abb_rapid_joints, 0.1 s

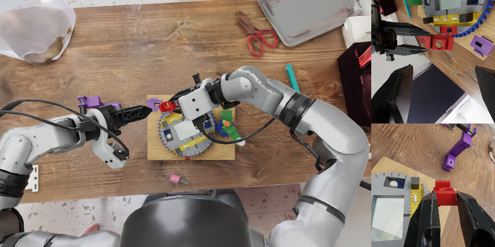R joints -79 -51 76 8 36 -11 43, 294 24 169, -1 80 -60, 84 33 43, 19. L joints -38 86 -24 -13 25 -49 -24, 266 102 199, 36 -71 -61, 4 66 -75, 63. Camera 106 9 737, 24 -1 -97, -5 -100 0
T_ROB_R: MoveAbsJ [-78.6,-50.7,76.0,8.2,36.4,-10.7,42.9], vmax, fine, tool0;
T_ROB_R: g_MoveTo 19.0;
T_ROB_L: MoveAbsJ [-38.4,85.6,-23.9,-13.1,25.2,-48.6,-24.2], vmax, fine, tool0;
T_ROB_L: g_MoveTo 62.8;

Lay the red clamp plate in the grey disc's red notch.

T_ROB_R: g_MoveTo 0.0;
T_ROB_L: MoveAbsJ [-41.8,80.0,-25.8,-13.0,30.2,-48.3,-26.4], vmax, fine, tool0;
T_ROB_L: g_MoveTo 63.7;
